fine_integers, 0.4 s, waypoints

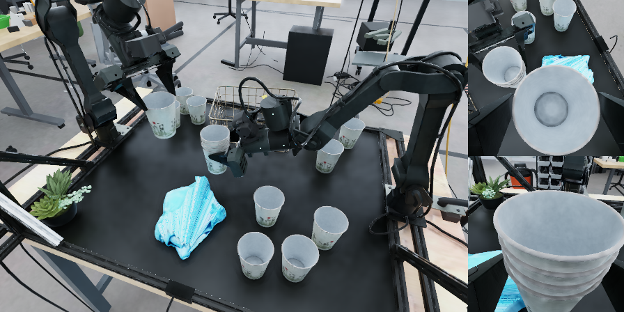R -56 29 142, -11 94 -33, 99 12 1, 72. L -113 140 295, -21 -55 -81, -94 34 1, 75. Camera -550 -184 593, 70 24 -67, 32 -95 0
-5627,2945,14182,-13480,-15214,-9673,7220,-11250,13992,29532,14842,-21105,4748,7463

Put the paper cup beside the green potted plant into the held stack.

-5625,2944,14180,-13468,-15220,-9692,6967,-10876,13521,29993,15264,-20864,4873,7216
